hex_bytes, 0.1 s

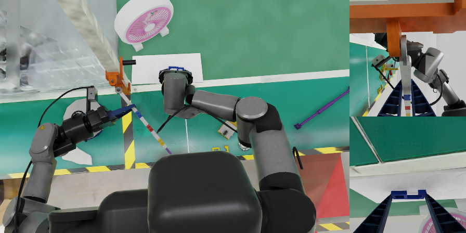R 5 1118 375, 3 84 54, -100 0 6, 61. L -143 965 195, 91 1 42, 1 -100 0, 14. Camera 1147, 0 99 17, 100 0 0

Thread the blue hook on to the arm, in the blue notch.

785801741800800800CDB800800800800800800FFF
